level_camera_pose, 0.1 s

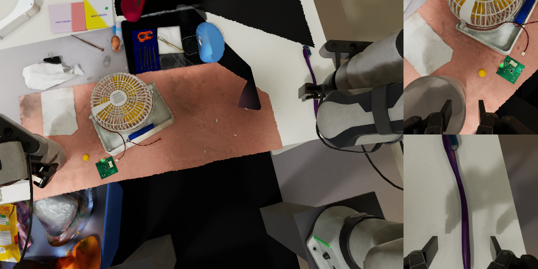R 320 733 238, 0 100 9, 100 1 -4, 74. L -364 649 54, 8 99 14, 85 0 -52, 40. Camera 756, 0 98 18, 100 0 0
R580683309500600509600501496074 L409662264508599514585500448040

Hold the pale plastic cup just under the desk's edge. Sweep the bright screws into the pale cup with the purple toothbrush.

R580685311500600508600500497075 L409664264509599514586499448039
